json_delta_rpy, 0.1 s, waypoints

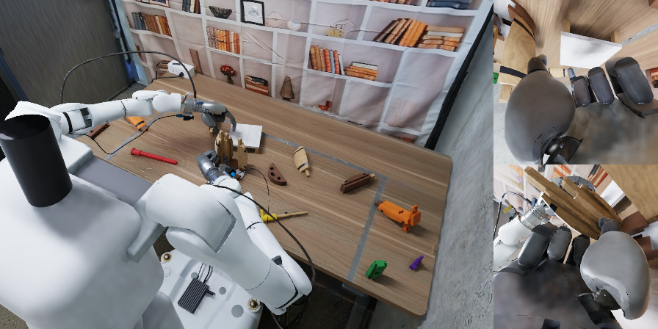R 485 42 92, 100 7 -6, 7 -100 -5, 26, tips -59 -147 231, -61 -189 232, -28 -136 138, -7 -141 132, 7 -152 120. L 601 81 102, -11 -46 -88, 97 -25 0, 47, tips -69 138 222, -69 197 222, -32 148 126, -15 158 120, 5 162 111. Camera -231 -439 965, 60 31 -73, 46 -89 0

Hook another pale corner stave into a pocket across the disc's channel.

{"right": {"position": {"x": 3.9, "y": 1.4, "z": -12.2}, "rotation": {"roll": 0.3, "pitch": 0.0, "yaw": -0.3}, "grip": 0.00, "thumb": {"thumb_x": -0.3, "thumb_y": 0.5, "thumb_z": 0.2}, "index": {"index_x": 0.0, "index_y": -0.1, "index_z": 0.0}}, "left": {"position": {"x": 0.3, "y": -1.3, "z": 0.1}, "rotation": {"roll": 0.0, "pitch": 0.0, "yaw": -0.1}, "grip": 0.52, "thumb": {"thumb_x": 0.3, "thumb_y": 0.8, "thumb_z": -0.1}, "index": {"index_x": 0.6, "index_y": -1.3, "index_z": -0.1}, "middle": {"middle_x": 0.0, "middle_y": 0.0, "middle_z": 0.1}}}
